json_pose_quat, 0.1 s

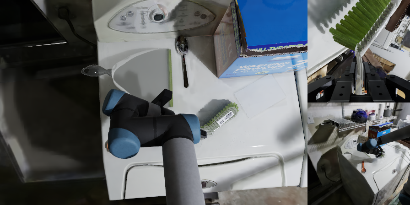R 399 -73 91, -34 -86 -38, 29 -48 83, 10. Camera 378 64 928, 15 0 -99, -6 -100 0
{"arm": {"position": [0.399, -0.073, 0.091], "rotation": [0.509, 0.830, 0.035, -0.226], "gripper": 0.010}}

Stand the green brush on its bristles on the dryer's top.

{"arm": {"position": [0.402, -0.075, 0.090], "rotation": [0.515, 0.822, 0.046, -0.238], "gripper": 0.000}}
